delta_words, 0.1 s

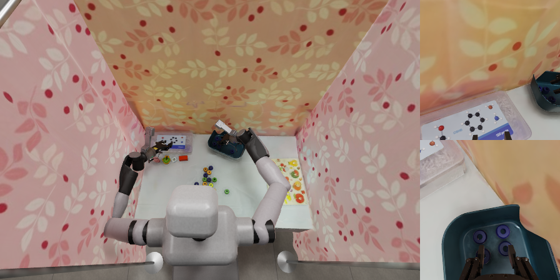R 71 1270 685, -46 81 35, 61 0 79, 36. L -256 1189 620, 46 56 69, 88 -20 -43, 41. Camera 1338, 0 88 47, 100 0 0

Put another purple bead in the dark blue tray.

R left 27 up 29 near 50 tipnear 2 cw 4 tipright 1 open 1 L right 0 tipaway 0 open 1
